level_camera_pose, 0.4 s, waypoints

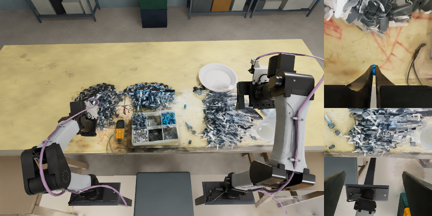R 335 580 364, -2 89 46, 100 1 2, 87. L -381 840 362, -2 93 36, 100 4 -5, 4. Camera 895, -2 85 53, 100 2 0
R584645341498589546600501502087 L405710341498593536600504495004

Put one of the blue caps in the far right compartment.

L405709340499593537600503495000
